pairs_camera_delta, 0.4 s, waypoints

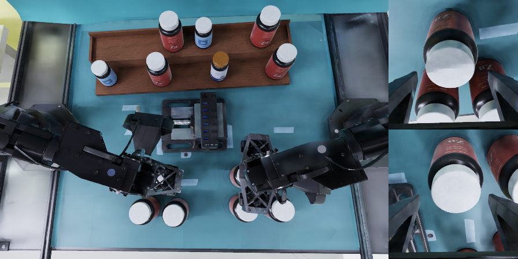R 128 104 529, 4 22 97, -8 97 -22, 65. L -98 114 536, 2 22 98, 99 13 -4, 66. Camera 676, -3 -22 -97

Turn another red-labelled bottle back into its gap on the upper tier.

R: position x=+2 y=+6 z=+18 rotation rx=-0.1 ry=+0.0 rz=+0.1 grip=+1 | L: position x=-2 y=+3 z=+18 rotation rx=+0.0 ry=-0.2 rz=+0.1 grip=+1
